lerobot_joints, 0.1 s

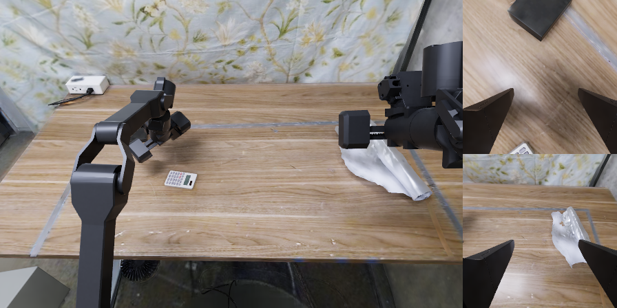R joints 1 69 72 -44 0 0, 350 -242 284, 76 2 -65, 3 -100 1, 86. L joints -4 140 120 -50 -14 -48, 552 256 38, 33 23 -92, 71 -69 9, 86. Camera -39 17 635, 68 3 -73, 1 -100 -3
{"right_j1.pos": 1.4, "right_j2.pos": 69.5, "right_j3.pos": 72.4, "right_j4.pos": -43.6, "right_j5.pos": 0.3, "right_j6.pos": -0.4, "right_grip.pos": 100, "left_j1.pos": -4.0, "left_j2.pos": 140.3, "left_j3.pos": 119.9, "left_j4.pos": -50.5, "left_j5.pos": -14.4, "left_j6.pos": -48.3, "left_grip.pos": 100}

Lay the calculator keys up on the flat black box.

{"right_j1.pos": 1.4, "right_j2.pos": 69.5, "right_j3.pos": 72.4, "right_j4.pos": -43.6, "right_j5.pos": 0.3, "right_j6.pos": -0.4, "right_grip.pos": 100, "left_j1.pos": -7.8, "left_j2.pos": 138.7, "left_j3.pos": 118.2, "left_j4.pos": -56.8, "left_j5.pos": -16.7, "left_j6.pos": -62.0, "left_grip.pos": 100}
